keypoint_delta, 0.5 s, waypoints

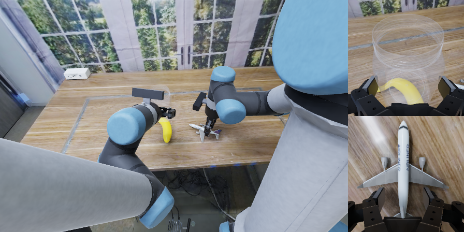R 159 582 472, 0 100 1, 45 -1 90, 54. L -62 437 456, 16 58 80, 98 0 -20, 85. Camera 616, 0 72 69, 100 1 0

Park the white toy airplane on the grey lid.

R501503500500499499500500499
